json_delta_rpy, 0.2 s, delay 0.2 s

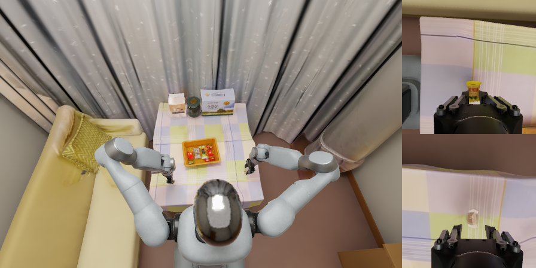R 410 -284 43, 0 15 -99, -100 0 0, 46. L 351 232 69, 0 0 -100, 100 5 0, 20. Camera -125 44 1415, 53 -2 -85, -5 -100 -1

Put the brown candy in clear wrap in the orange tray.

{"right": {"position": {"x": -1.6, "y": -0.1, "z": -9.0}, "grip": 0.42}, "left": {"position": {"x": 50.9, "y": -25.6, "z": 17.7}, "rotation": {"roll": 0.0, "pitch": -1.0, "yaw": -0.6}, "grip": 0.03}}
